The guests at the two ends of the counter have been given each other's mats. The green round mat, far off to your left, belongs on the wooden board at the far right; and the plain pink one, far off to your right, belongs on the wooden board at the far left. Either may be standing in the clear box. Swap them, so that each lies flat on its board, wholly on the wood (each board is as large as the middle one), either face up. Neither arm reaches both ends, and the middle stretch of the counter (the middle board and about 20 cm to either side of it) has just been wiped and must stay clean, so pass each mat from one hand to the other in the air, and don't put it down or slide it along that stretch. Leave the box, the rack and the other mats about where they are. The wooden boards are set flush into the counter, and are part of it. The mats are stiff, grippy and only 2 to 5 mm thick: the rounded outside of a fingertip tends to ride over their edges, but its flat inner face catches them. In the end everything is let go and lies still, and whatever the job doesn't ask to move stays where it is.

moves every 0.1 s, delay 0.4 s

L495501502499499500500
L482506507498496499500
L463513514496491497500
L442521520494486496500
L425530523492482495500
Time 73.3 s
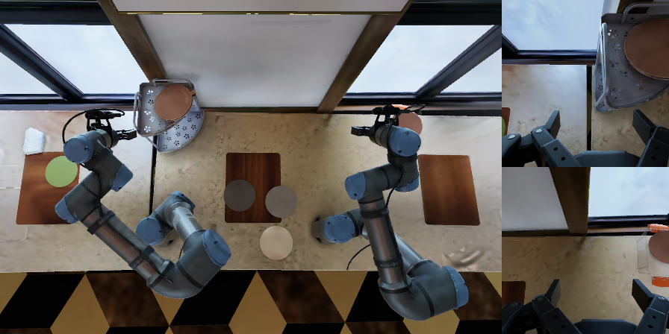C578 R615769352502589546600498499088 L382769346498588548600500504088

L410541523490479495500
L400553520489477494500
L392565515488475494500
L389576507488473494500
L389585499488472494500
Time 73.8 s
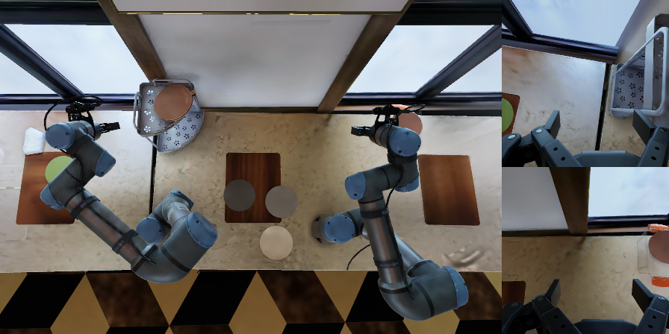C578 R615769352502589546600498499088 L354780354494592538596495526088

L395592490488473494500
L403596482488474495500
L414597475488476495500
L427593471490478496500
L441585470491481497500
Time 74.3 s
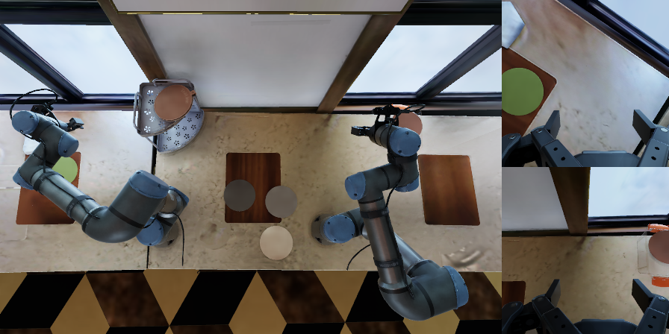C578 R615769352502589546600498499088 L304815354493598517576495564088

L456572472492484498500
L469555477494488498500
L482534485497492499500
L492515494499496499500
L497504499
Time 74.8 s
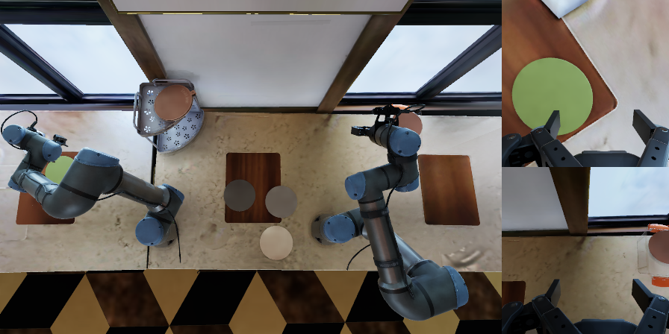C578 R615769352502589546600498499088 L273856341496600499550503586088

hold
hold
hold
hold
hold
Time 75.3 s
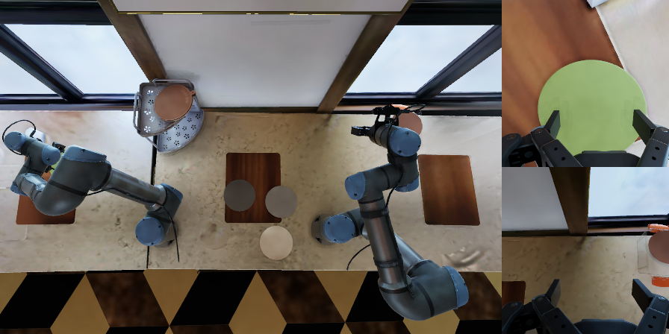C578 R615769352502589546600498499088 L268865337498600496544505590088

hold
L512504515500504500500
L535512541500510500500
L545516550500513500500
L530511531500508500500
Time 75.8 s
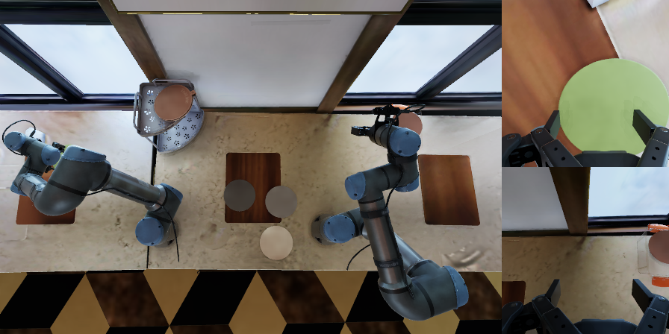C578 R615769352502589546600498499088 L268865337498600496544505590088

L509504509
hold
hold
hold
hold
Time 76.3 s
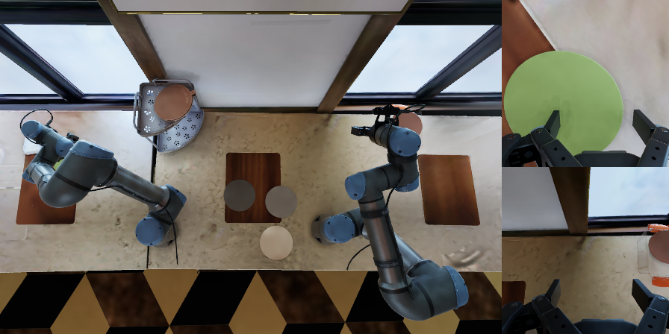C578 R615769352502589546600498499088 L279869351498600496554505584088

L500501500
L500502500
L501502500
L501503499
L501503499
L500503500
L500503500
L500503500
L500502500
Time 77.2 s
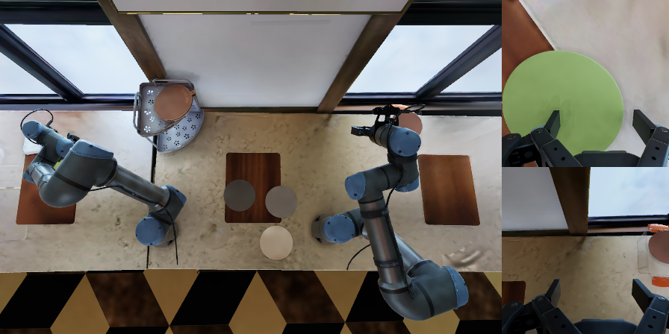C578 R615769352502589546600498499088 L279870351498600496554505584088

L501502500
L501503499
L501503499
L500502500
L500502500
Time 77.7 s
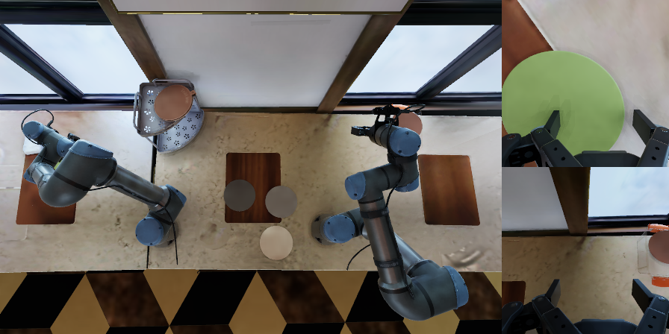C578 R615769352502589546600498499088 L279871351498600496554505584088

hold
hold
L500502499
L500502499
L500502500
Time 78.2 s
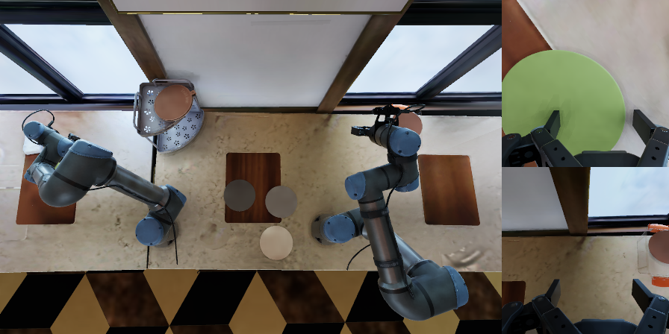C578 R615769352502589546600498499088 L279872351498600496554505584088

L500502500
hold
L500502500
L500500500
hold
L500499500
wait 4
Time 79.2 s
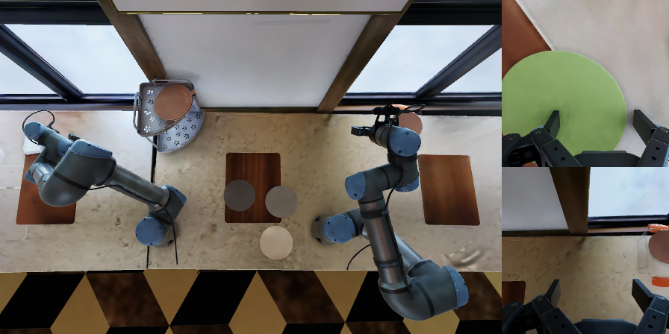C578 R615769352502589546600498499088 L279872351498600496554505584088

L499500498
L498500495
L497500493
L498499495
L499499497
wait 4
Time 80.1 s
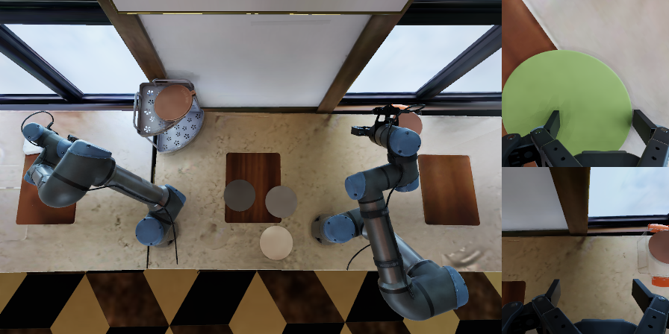C578 R615769352502589546600498499088 L278872349498600496554504584088

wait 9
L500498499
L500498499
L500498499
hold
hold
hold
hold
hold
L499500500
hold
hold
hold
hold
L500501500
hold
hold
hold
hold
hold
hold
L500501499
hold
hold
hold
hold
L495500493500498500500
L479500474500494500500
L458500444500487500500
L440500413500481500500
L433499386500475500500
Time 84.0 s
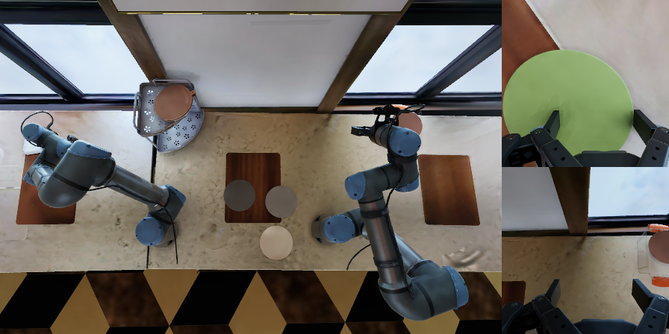C578 R615769352502589546600498499088 L278872349498600496554505584088

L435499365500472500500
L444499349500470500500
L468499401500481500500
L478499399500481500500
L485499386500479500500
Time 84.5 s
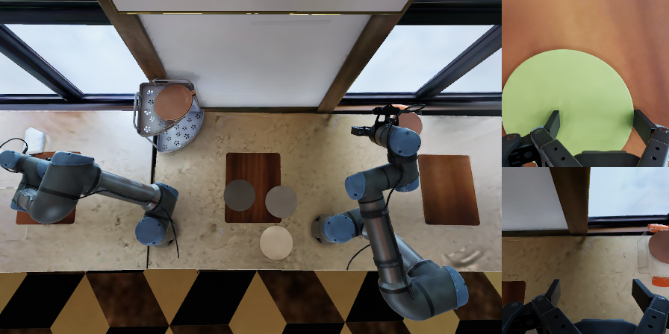C578 R615769352502589546600498499088 L254872306499600495525505597088

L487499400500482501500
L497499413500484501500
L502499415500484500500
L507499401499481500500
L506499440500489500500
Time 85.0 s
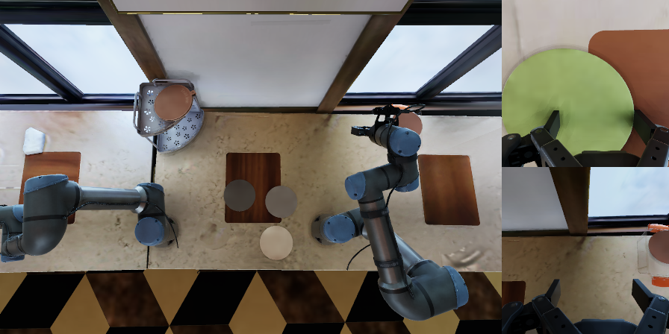C578 R615769352502589546600498499088 L244872252501600495490505599088

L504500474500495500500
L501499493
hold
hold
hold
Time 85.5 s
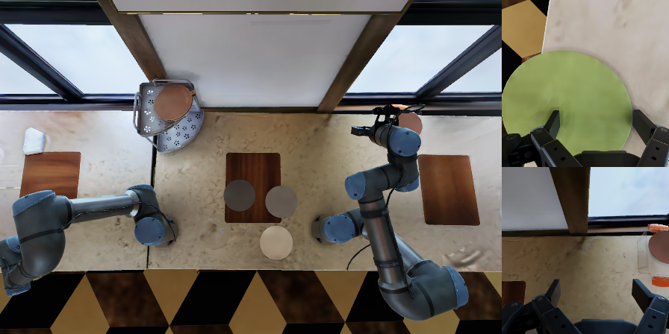C578 R615769352502589546600498499088 L248872222502600496471505596088

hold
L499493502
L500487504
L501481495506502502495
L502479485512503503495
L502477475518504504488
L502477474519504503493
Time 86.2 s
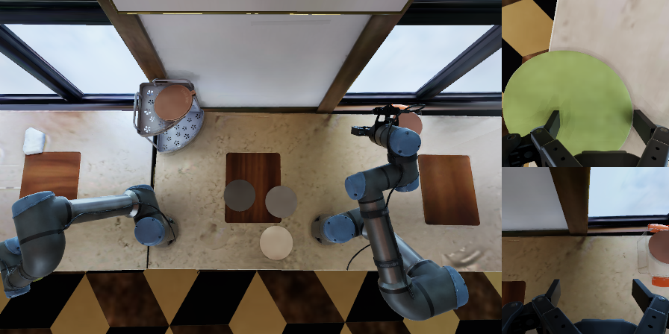C578 R615769352502589546600498499088 L247871223502600496471505596088

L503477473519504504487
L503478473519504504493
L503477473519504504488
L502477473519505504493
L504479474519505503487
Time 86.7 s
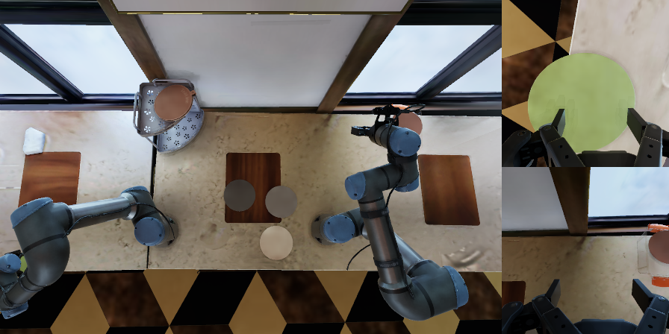C578 R615769352502589546600498499088 L249861213497597524478476595073

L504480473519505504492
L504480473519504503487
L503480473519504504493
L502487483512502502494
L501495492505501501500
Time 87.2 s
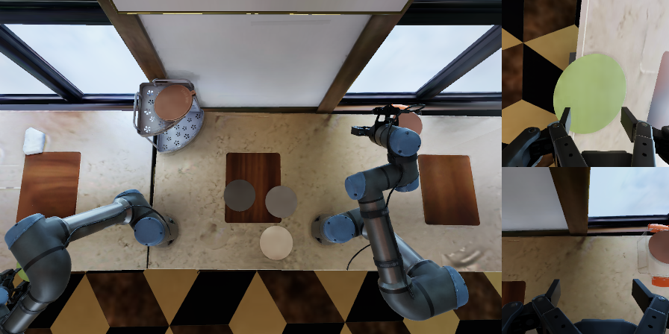C578 R615769352502589546600498499088 L251851202494586550486450585057

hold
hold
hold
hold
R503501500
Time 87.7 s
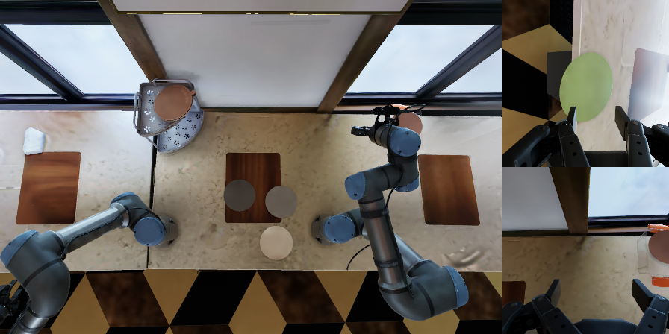C578 R615769352502589546600498499088 L252846195493577564491436576051

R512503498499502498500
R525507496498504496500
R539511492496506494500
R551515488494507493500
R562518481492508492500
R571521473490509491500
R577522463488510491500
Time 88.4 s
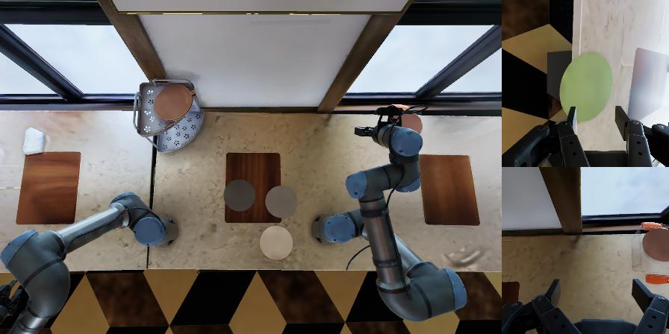C578 R623771351508589544600494495088 L252846195493577564491436576051

R581523453486511491500
R582524441485512492500
R580525428483513493500
R575526417482513496500
R568525407481513498500
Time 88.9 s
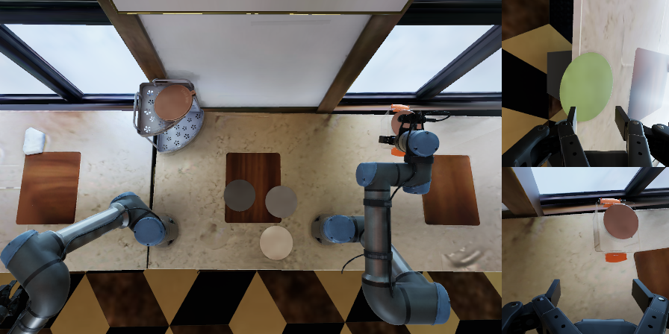C578 R656780338526593527596478483088 L252846195493577564491436576051

R559525398480512501500
R547524391480512503500
R535523387481512505500
R522521385483512507500
R510520386484512509500
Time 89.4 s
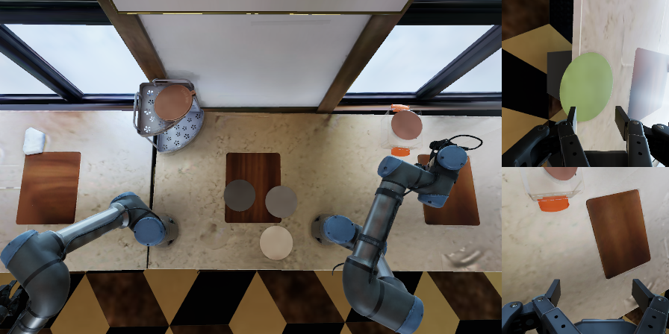C578 R691791300536593494589464472088 L252846195493577564491436576051

R498519390485511511500
R489517398487510512500
R481515406489510513500
R476513416492509513500
R473512427494508512500
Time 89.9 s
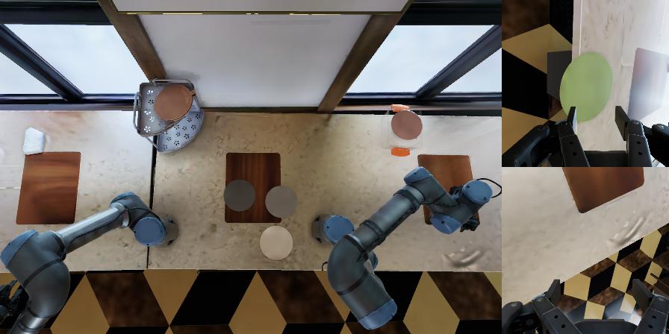C578 R702801248521590462587465466088 L252846195493577564491436576051

R473510440495506510500
R476508453496505508500
R481506466497504506500
R488504479499503504500
R494502491
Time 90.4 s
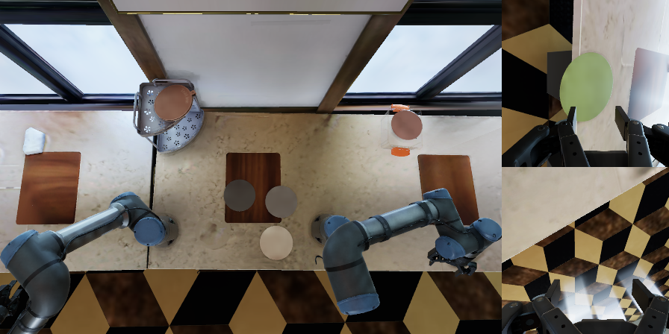C578 R693806211499586449587476458088 L252846195493577564491436576051

R498501498
hold
hold
hold
R498500497
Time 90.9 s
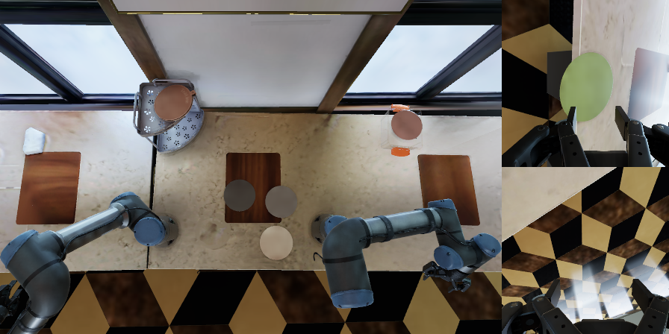C578 R688808201492584447587480455088 L252846195493577564491436576051

R493501489499501502500
R484503477499502505500
R475506465498504508500
R464507455499506510500
R454509448499508512500
R442509443500509515500
R431511441501509517500
R419511442502510518500
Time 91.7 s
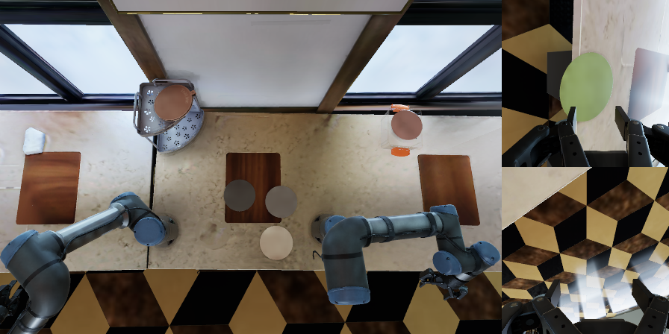C578 R678810187480582446586488450088 L252846195493577564491436576051

R408511446504511518500
R399511452507512519500
R390511460510513520500
R384511471513513519500
R380510484515514518500
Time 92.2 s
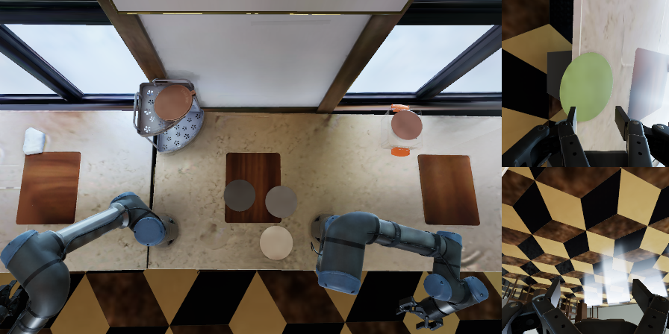C578 R649814162454574451578509438088 L252846195493577564491436576051

R378510496517514516500
R379509508518514515500
R382509520520514513500
R388508531521514511500
R397508539522514508500
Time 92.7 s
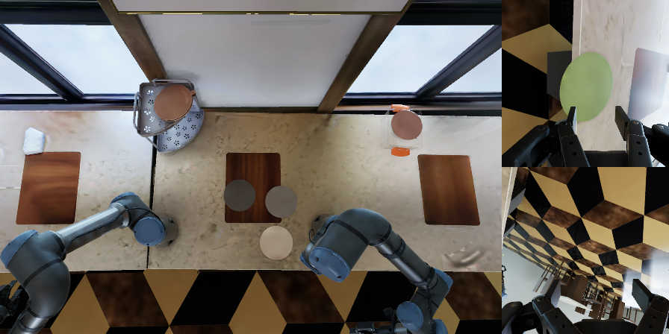C578 R596819149425563478556543429088 L252846195493577564491436576051

R407507545521513505500
R417506549520513503500
R428505551518512502500
R439505549517510501500
R451504544514508500500
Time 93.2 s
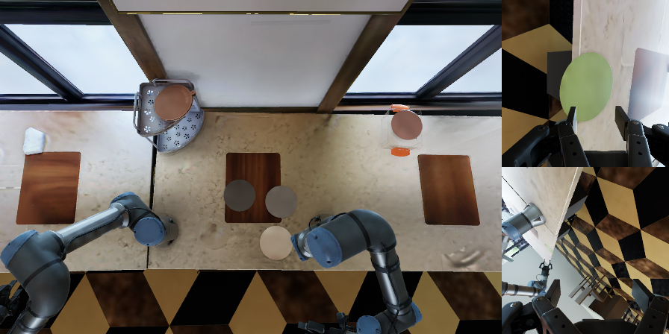C578 R545822161415550515531573439088 L252846195493577564491436576051

R462504538511507499500
R473503529508506499500
R484502518506504499500
R493501508503501499500
R498500501
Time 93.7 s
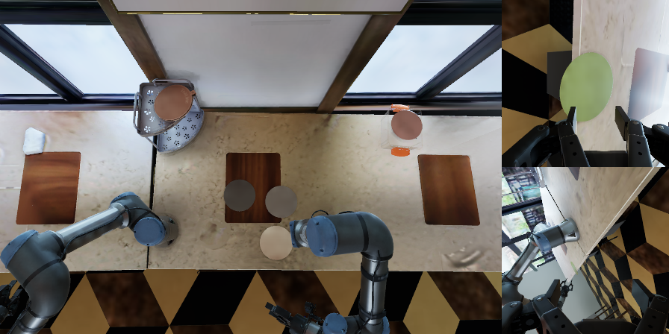C578 R517824181418541540521586454088 L252846195493577564491436576051

hold
hold
hold
L500507500504501500500
L500525499512502500500
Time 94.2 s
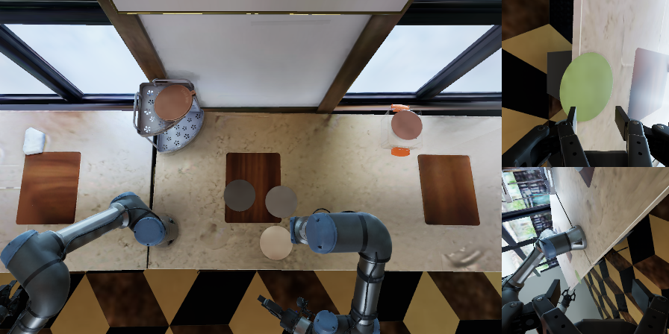C578 R513825185420540544521588458088 L252846195493577564491436576051

L500546497523502501500
L500558495528500502500
L500555494527498503500
L501539495519497502500
L501518497509498501500
L500504499
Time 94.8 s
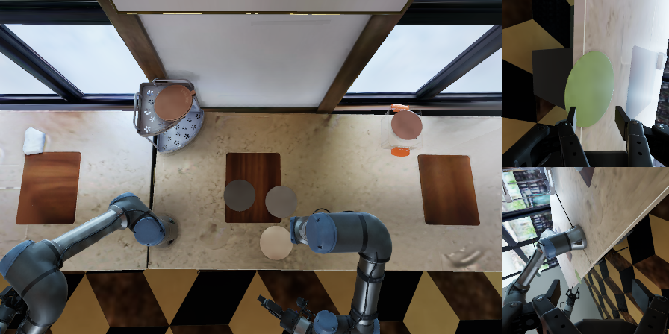C578 R513825185420540544521588458088 L252863194493556583494417556051

hold
hold
hold
L500500506
L499500512
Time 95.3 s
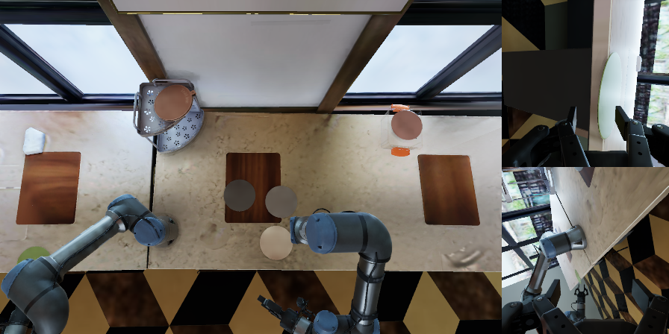C578 R513825185420540544521588458088 L252870193490545589494411545051

L499499516
L499498515
L499498515
L498499515
L498499516
L499499515
L500491508500500500488
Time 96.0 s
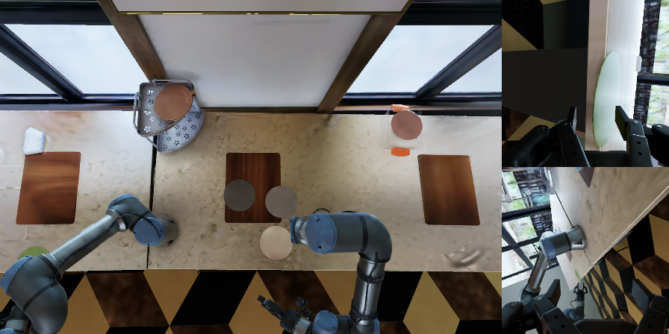C578 R513825185420540544521588458088 L252870199490545589494411545051

L500485500500500500488
L500478496500500500472
L500477496500500501483
L500477499500500501471
L500479501499500500484
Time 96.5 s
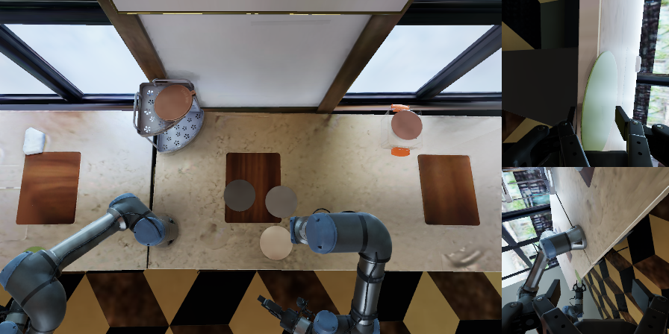C578 R513825185420540544521588458088 L251867204490545589494411545039

L499481503499500500478
L499482504499500500490
L500486504500500500492
L500489503
L500488501
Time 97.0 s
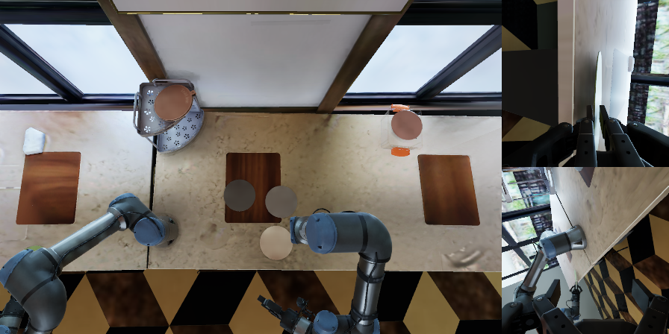C578 R513825185420540544521588458088 L251858204490545589494411545007

L500485499
L510476506500505501498
L520471515501509501498
L529465523502513501498
L532464525502514500498
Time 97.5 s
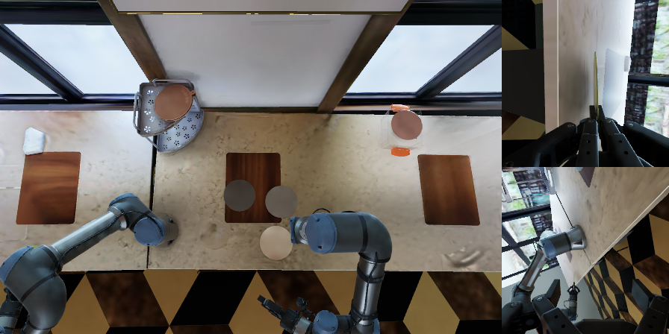C578 R513825185420540544521588458088 L251853205490545589494411545003

L534463527502515500498
L534463527501515500498
L522476517501510500498
L509489507500504500498
hold
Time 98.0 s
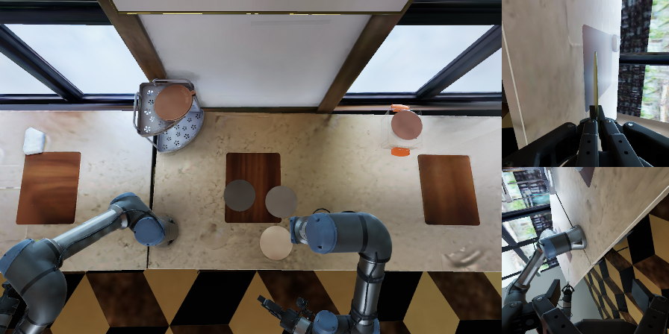C578 R513825185420540544521588458088 L263838215507543590503410543003

hold
hold
hold
L506502493
L522506474498501500498
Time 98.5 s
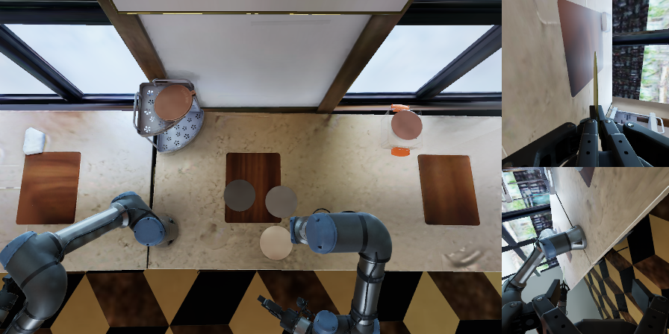C578 R513825185420540544521588458088 L268832219514542590506409542003

L547511447495502500498
L572515425493503499498
L595518411492503498498
L614519407492503497498
L629517410492503496498
L585509446495502497498
